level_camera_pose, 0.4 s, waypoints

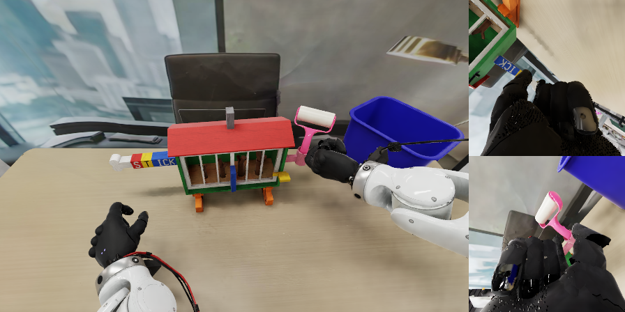R 241 409 410, 38 40 83, 90 2 -43, 34, tips -27 -129 205, -20 -168 199, -21 -125 110, -6 -125 109, 8 -117 98. L -236 474 265, 27 32 91, -96 6 27, 22, tips -12 128 204, -3 157 196, -19 123 108, -9 124 94, 8 116 92. Camera 612, 0 72 69, 100 0 0
R560602353538540583590502457034t500500500i500500500m500500500r500500500l500500500 L441618316527532591404506527022t500500500i500500500m500500500r500500500l500500500

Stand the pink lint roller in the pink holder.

R563600349539541583590502457038 L441618316527532591404506527024t501501500i501499499
